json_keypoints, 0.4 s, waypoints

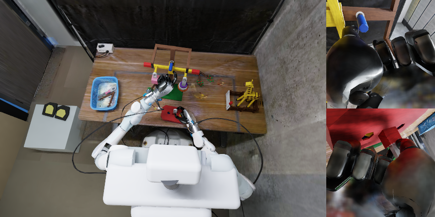R 380 -33 91, 31 81 -50, -95 31 -8, 11, tips -24 -151 235, -23 -168 236, -7 -144 142, 13 -145 137, 32 -150 128. L 523 23 383, 99 -12 0, -8 -64 77, 42, tips -36 143 233, -37 196 234, -12 152 144, 5 158 133, 24 163 123. Camera -47 28 1254, 36 2 -93, 6 -100 0
{"right": {"points": [343.2, -130.1, 150.8, 394.7, -37.5, 92.4, 365.6, -28.0, 89.8], "thumb": [-23.6, -150.8, 235.0], "index": [-23.4, -168.4, 235.8], "middle": [-7.4, -143.9, 141.8], "ring": [12.7, -145.4, 137.0], "little": [32.0, -150.1, 128.3]}, "left": {"points": [403.4, 37.0, 383.0, 520.2, 3.0, 406.7, 524.9, 42.6, 359.2], "thumb": [-36.3, 143.4, 233.2], "index": [-36.8, 196.2, 234.3], "middle": [-12.2, 152.4, 144.1], "ring": [5.4, 158.3, 132.9], "little": [23.9, 162.6, 123.2]}}

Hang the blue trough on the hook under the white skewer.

{"right": {"points": [344.5, -129.9, 152.2, 391.0, -35.3, 93.9, 372.1, -29.2, 92.2], "thumb": [-22.6, -153.0, 233.8]}, "left": {"points": [403.5, 36.9, 383.3, 520.4, 3.0, 406.9, 525.0, 42.5, 359.5]}}
